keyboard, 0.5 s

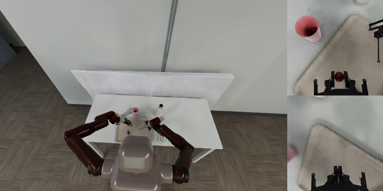R 46 1175 560, -22 93 30, 45 37 -82, 3. L -127 1138 584, 40 86 31, 62 -1 -78, 23. Camera 1232, 1 77 63, 100 -1 0

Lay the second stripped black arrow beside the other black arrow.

R> d56 s11 i1 q11 l2 x3 L> d11 r9 w36 q7 x12
